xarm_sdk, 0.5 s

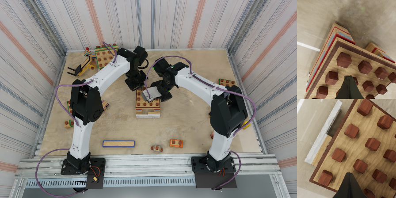R 304 -38 113, 0 37 -93, 86 47 19, 0. L 365 34 114, -1 -21 -98, 51 -84 18, 0. Camera -113 -6 845, 49 0 -87, -2 -100 -1
right.set_servo_cartesian([303.8, -37.9, 112.8, 168.3, -18.7, 122.3])
right.set_gripper_position(0)
left.set_servo_cartesian([364.7, 34.2, 113.6, 169.7, 6.4, 29.7])
left.set_gripper_position(0)

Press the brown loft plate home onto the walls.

right.set_servo_cartesian([299.8, -39.3, 96.9, 168.6, -18.9, 120.8])
left.set_servo_cartesian([363.8, 31.2, 97.2, 169.5, 6.1, 28.3])
